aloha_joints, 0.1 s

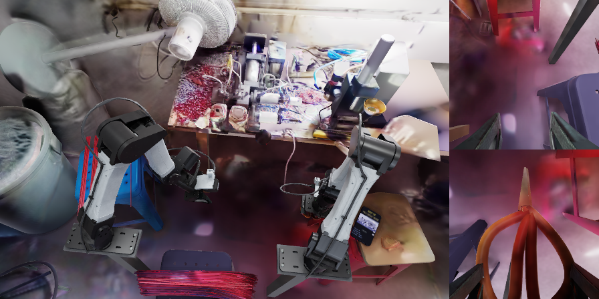R joints -18 133 34 12 -2 -11, 228 -378 -174, 7 2 -100, -13 -99 -3, 71. L joints -38 126 40 22 33 45, 219 25 -93, -4 -66 -75, -100 2 3, 42. Camera -192 -46 838, 55 3 -83, 10 -99 3
[-0.659, 2.192, 0.695, 0.391, 0.580, 0.783, 0.43, -0.321, 2.316, 0.598, 0.210, -0.040, -0.189, 0.73]

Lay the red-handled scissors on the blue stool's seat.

[-0.660, 2.191, 0.698, 0.411, 0.610, 0.810, 0.43, -0.185, 2.255, 0.506, 0.288, -0.268, -0.421, 0.31]
